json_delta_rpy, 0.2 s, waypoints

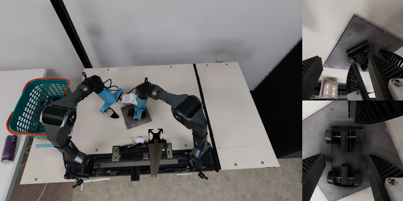R 267 13 166, -2 21 -98, 98 -20 -6, 63. L 270 98 203, -17 -42 -89, 74 -66 17, 68. Camera -172 -49 1061, 50 -2 -86, -5 -100 -1

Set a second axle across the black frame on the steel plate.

{"right": {"position": {"x": 0.2, "y": -4.6, "z": 13.9}, "rotation": {"roll": 0.1, "pitch": -0.2, "yaw": -0.1}, "grip": 0.67}, "left": {"position": {"x": 0.0, "y": 8.1, "z": 5.3}, "rotation": {"roll": 4.1, "pitch": -5.1, "yaw": -11.1}, "grip": 0.72}}
